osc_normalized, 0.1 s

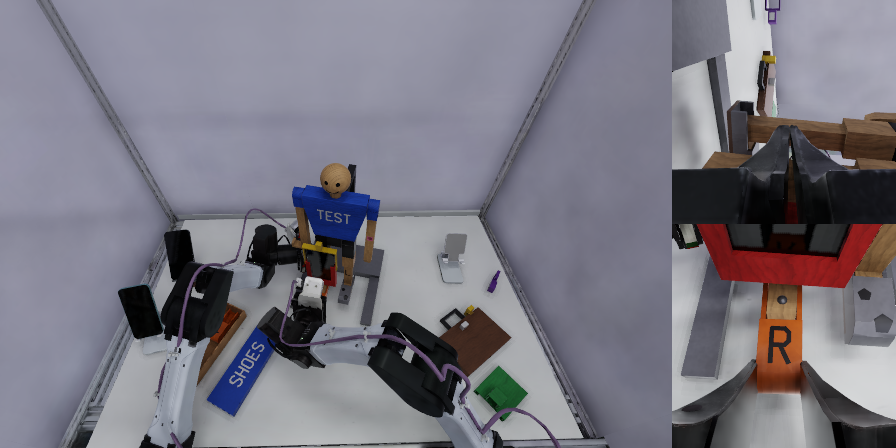R 357 29 64, 92 -23 -31, -23 -97 3, 31. L 479 -3 113, 24 -96 -11, -1 -12 99, 0. Camera -79 -18 836, 69 -1 -72, -2 -100 0

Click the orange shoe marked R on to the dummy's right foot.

[-0.003, 0.001, 0.000, -0.002, 0.002, 0.005, 1.00, 0.000, 0.000, 0.000, 0.001, -0.001, 0.004, 1.00]
